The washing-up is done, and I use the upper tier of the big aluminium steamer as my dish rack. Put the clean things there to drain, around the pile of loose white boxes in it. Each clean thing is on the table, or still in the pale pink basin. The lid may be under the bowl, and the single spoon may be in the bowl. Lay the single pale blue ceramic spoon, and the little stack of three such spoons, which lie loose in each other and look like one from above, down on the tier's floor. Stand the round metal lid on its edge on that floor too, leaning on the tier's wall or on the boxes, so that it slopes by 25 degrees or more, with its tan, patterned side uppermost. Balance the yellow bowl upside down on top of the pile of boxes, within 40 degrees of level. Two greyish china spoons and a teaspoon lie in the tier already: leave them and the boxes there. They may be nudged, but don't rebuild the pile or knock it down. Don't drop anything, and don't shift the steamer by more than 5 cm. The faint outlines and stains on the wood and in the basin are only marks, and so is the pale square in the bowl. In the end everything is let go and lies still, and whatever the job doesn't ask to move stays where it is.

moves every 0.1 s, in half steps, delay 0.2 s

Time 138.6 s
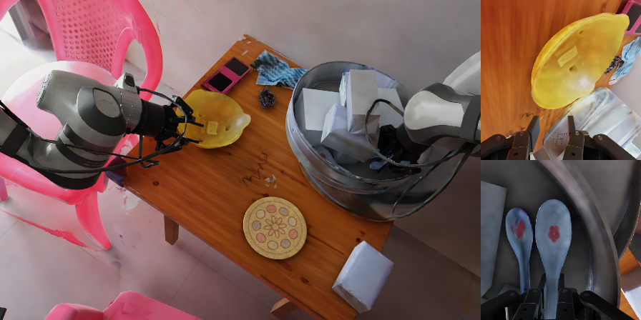C559 R615682357490599496536500407016e620549260 L506691376578558522521442579037e370604337

R500466500500500500509 L526562494
R498436501 L520550507
R499406496 L510532520
R496402495 L506530521
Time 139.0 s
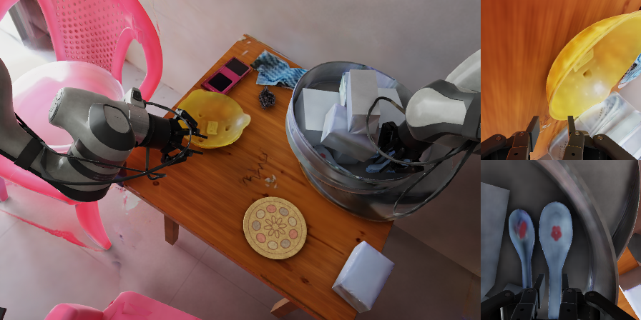C559 R616678357491600497536500407024e619549258 L510700374578559522521442579037e373613339

R487408488496482500500 L504518516
R474408478493466498500 L504504505
R450434461491448495494 L501496497499500498463
R440460451490436491494 L499498498500498500463
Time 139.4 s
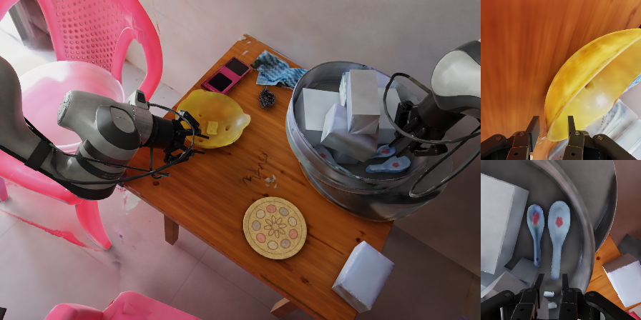C559 R614658356492600495545499410024e615547247 L511705377578559522521442579037e375617340

R435496448491432488491 L498498501500498500466e502492499
R441506454493430488500 L500498500499500498476e502490499
R450518460495430487493 L500500500500502500487
R449524464497430486500 L498502501500500500494
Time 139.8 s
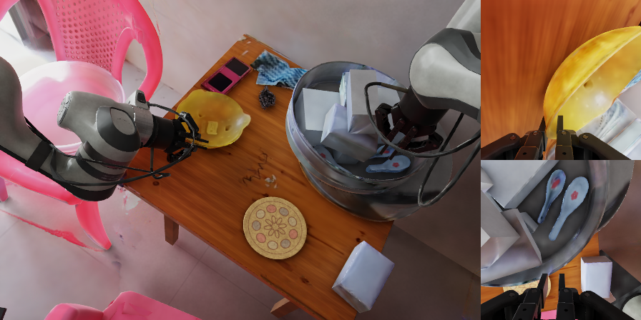C559 R600651345506599487584489448013e611547240 L511705377578558523520442579006e375617340

R452530470501430487493 L499478498500500500494
R457536472501430487500 L500454500500500500495
R459542473503430486495 L490422495
R458546476506430487500 L480408488
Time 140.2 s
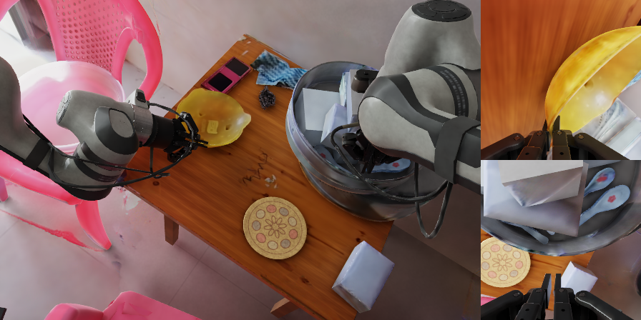C559 R590656339520598493598480492007e609547237 L511703377578558523520442579006e375613339

R462552479509430490495 L453398473
R462556479509430490500 L432392464
R459564477511432489500 L419398459
R455570479512432491500 L422408460
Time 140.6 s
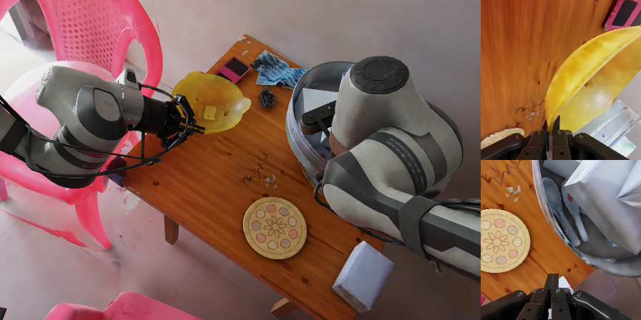C559 R581666334528595510586470542001e608547232 L506683375578558523520442579006e369596333

R456576481511438496500 L439426466
R457582483509448496500 L450438470
R461578487504472499500 L474470482
R463570489502490499500 L491492495
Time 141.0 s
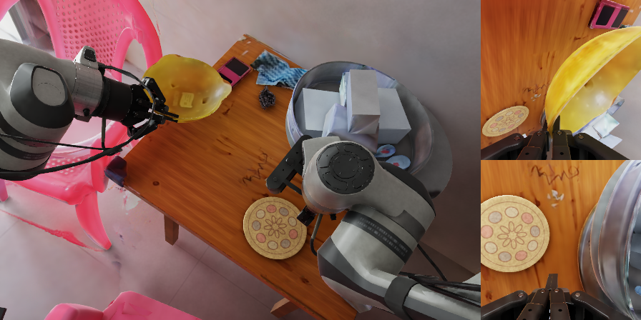C559 R571680329524592531554461574000e607548232 L491665368578558523520442579006e356578319

R480536499 L504504500
R493510503 L504502500
R501496504
hold
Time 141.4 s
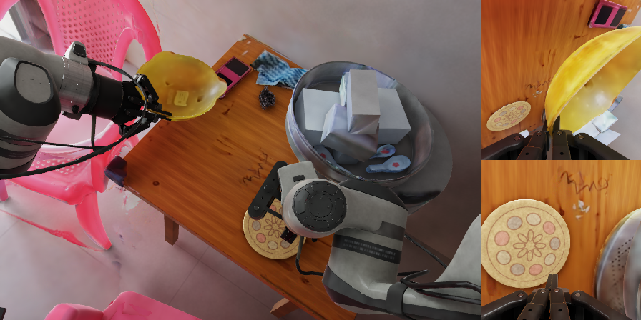C559 R565691327521591534547460578000e605548244 L489662366578558523520442579006e354575314

hold
hold
hold
hold
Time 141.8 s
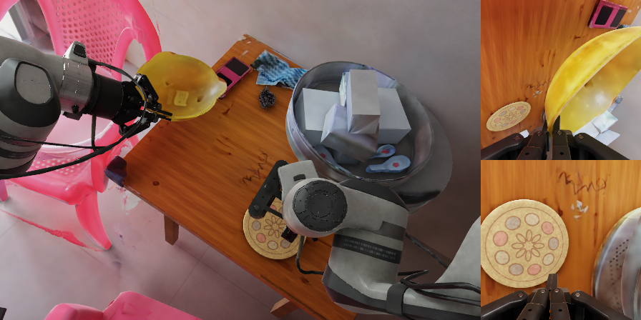C559 R565691327521591535547459578000e605548244 L489662366578558523520442579006e354575314

R505514517504500499500 L511488511478494494494
R510528537507500497500 L521474522459490488494
R512542553511500496500 L527464530448490484495
R511546560510500494500 L525470525441486482495
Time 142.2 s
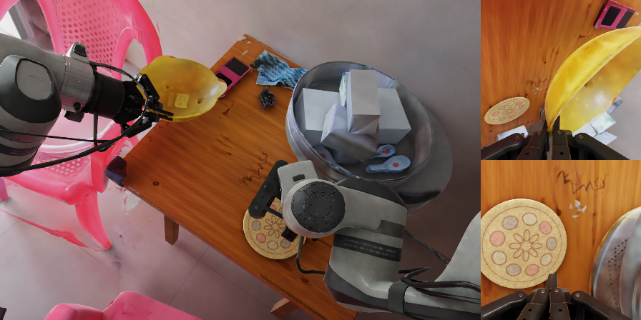C559 R566692329523590536547457577000e606548248 L491661367580558519516451586006e354574314

R512550568516500492500 L522480517438486479495
R515556576518500491500 L521478520440488478495
R511562562514500492500 L520476518442488478495
R507560545509500496500 L520476518442488478495
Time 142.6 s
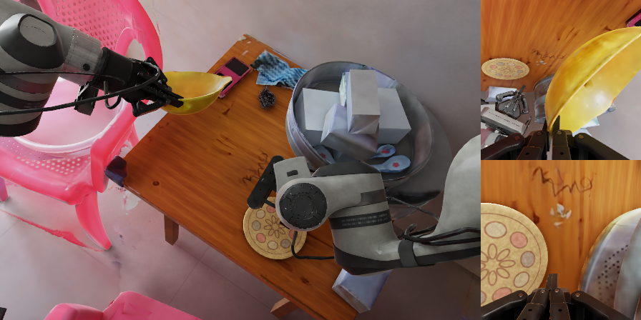C559 R570702342527586544544448573000e613554272 L495656371586551503502491600006e358570312

R502544521 L521478515441488476495
R500532506 L519476516443488475495
R498514501 L517476517442486473495e492536529
R498502501 L517478517442486473495e493536526
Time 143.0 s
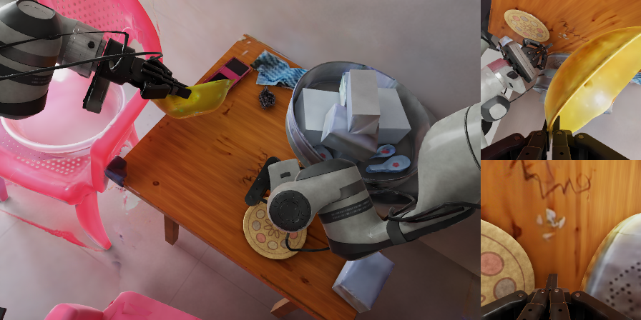C559 R571713349530582548543443570000e614563288 L499651375594535492494536593006e357575316

R491500488 L518476519442488473495
R485500474 L518476519444488473495
R475498458 L515478518444486473495
R475498452 L515478518444484473495
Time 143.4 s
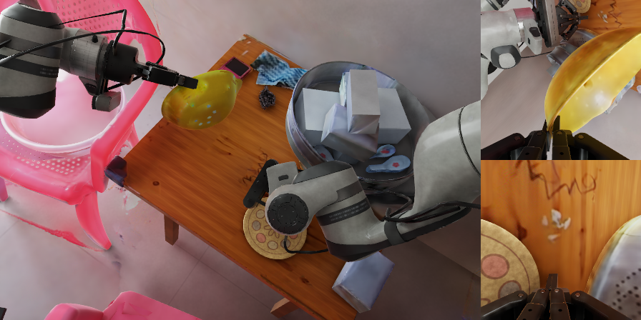C559 R570714348529582549543443570000e614564289 L502647378599512491497574568006e355584322

R470498445 L517474517444484473495
R468498441 L516472519443484471495
R466496440 L514476520445482470495
R468498441 L515476522446480472495e496550517
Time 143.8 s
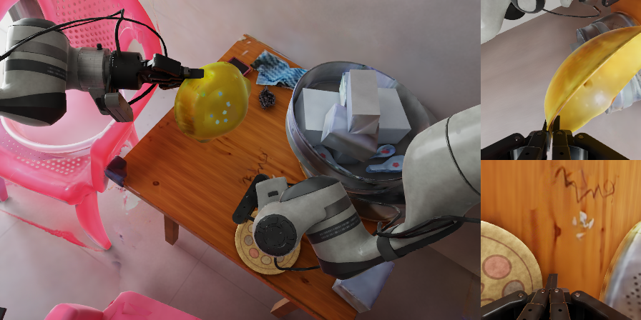C559 R564714338529582549543443570000e610563287 L505643380600490501509595530006e351597328

R476498456 L516474524446480472495e501544514
R482498466 L517472521446480472495
R489476478501500497500 L518474523445478470495
R493452481 L516476524446476472495
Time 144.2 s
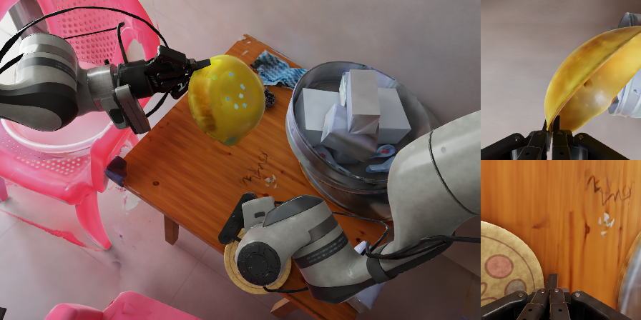C559 R557714327529582549543443570000e605561284 L509639384594475521528596491006e349609331

R471456449512500493515 L518472525449476473495
R452478411518500491515 L520468529447474474495
R434498382522500485526 L521468531452476476495e533496513
R431492390522502485517 L522468530457476478495e537484513
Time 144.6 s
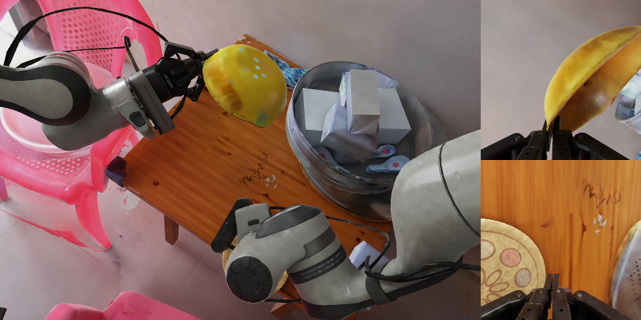C559 R551707316532577555540436566013e599559277 L513634390581470551554573458006e352618335

R431494394523502487529 L512476519479486489495
R432496393523502487521 L503492507496496500495
R450520421526502485518 L488504509
R464542447528502483509 L492498507
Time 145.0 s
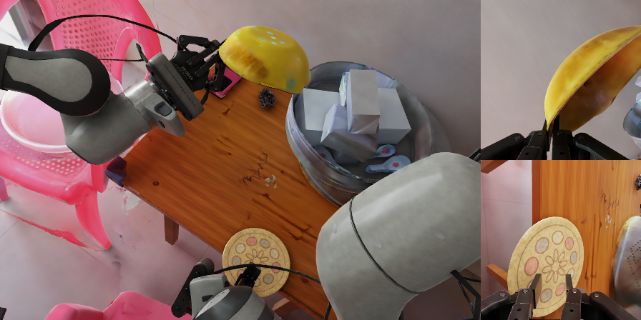C559 R538705295539566565534425556037e582567277 L517630392573474563564559451006e357618337

R493558494522500485506 L501494502
R506548526516500492500 L501494502
R520520550508500499500 L496498506e502488499
R524508551 Le502486499
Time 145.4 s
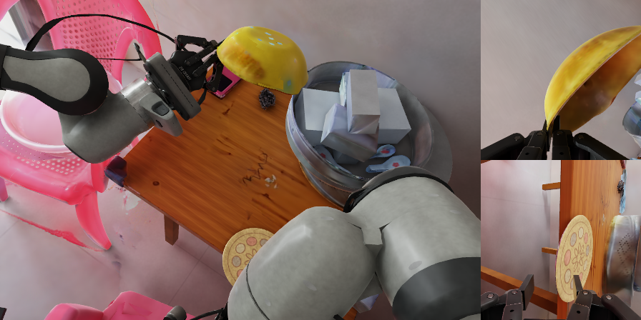C559 R534713286546549574525413542051e563583276 L517630393573473563564559451006e357618336

R515502528
R506500510
R497500497
hold
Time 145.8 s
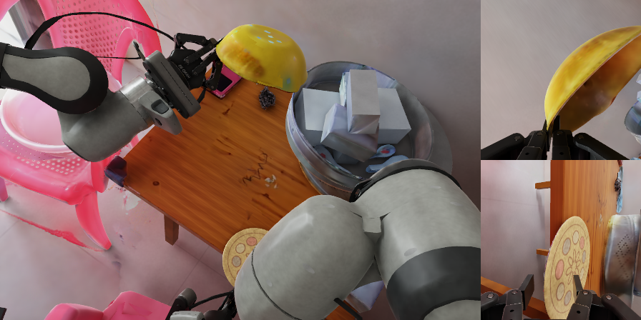C559 R538715294546547575524412540051e564583278 L516629393573474563564559451006e357616336

hold
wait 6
R511498513
R523496525
R522480524498500501489
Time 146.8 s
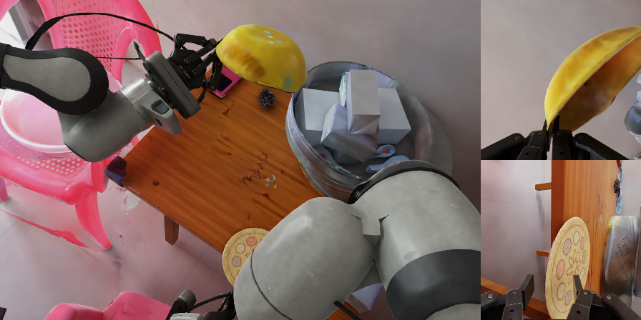C559 R538715294546547576524412540051e564583277 L516630393573474563564559451006e357616336

R511464513497500499489
R505450507500500500480
R509450507500500500488
R513458512497500499479
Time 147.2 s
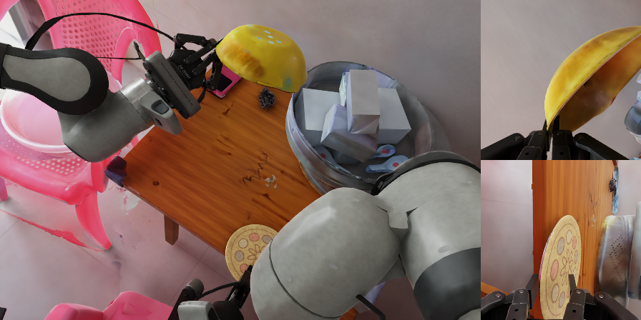C559 R541710298546547576524412540038e568577277 L516630393573474563564559451006e357616336

R514462514497502499489
R507478508500502500474
R504494499500500500484
R502504495498500501485
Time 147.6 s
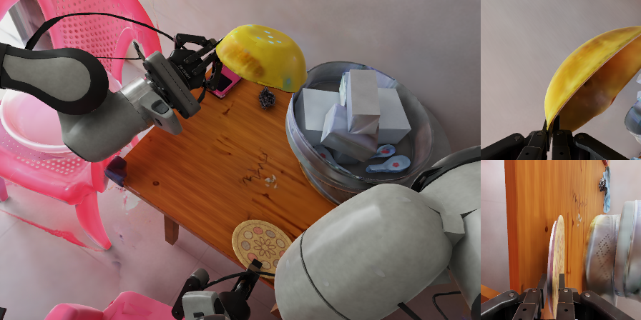C559 R543700301546547576525411540016e574570274 L516630393573474563564559451006e357616336

R501504497498500501491
R499480498498500501491
R499458498498500501491
R502440499
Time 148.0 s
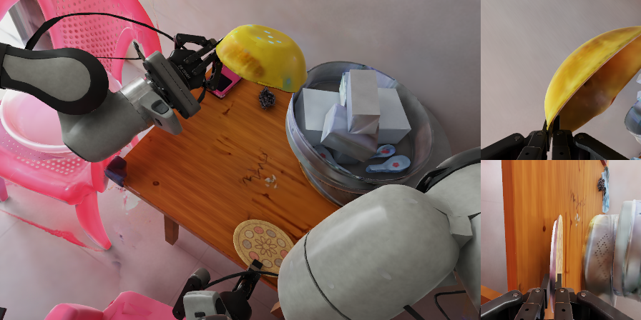C559 R543700300546547576525412540010e575568273 L516630393573474563564559451006e357616336

R504442499
R506470498
R504492499
R504504499
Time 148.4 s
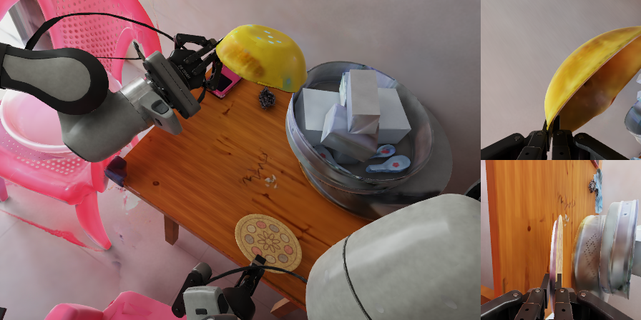C559 R542690300545547576525412540010e581562267 L516630393573474563564559451006e357616336

hold
hold
hold
hold
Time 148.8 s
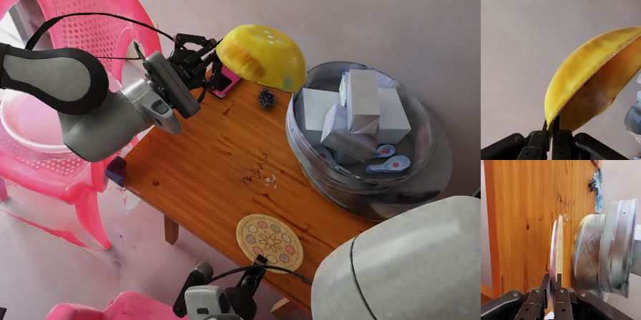C559 R543689300546548575525412540010e583560265 L516630393573474563564559451006e357616336

R508468510499502503491
R517436517498504505491
R530408522495506509491
R538406515492506512491
R543410516491508514491
R545412517491510514491
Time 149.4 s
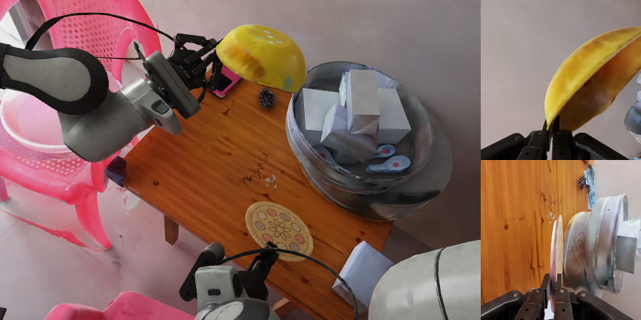C559 R548673305546552572532415542010e597552246 L516630393573474563564559451006e357616336

R557410519490512519491
R563404523488514524491
R573400527487516527491
R576406528488516529491
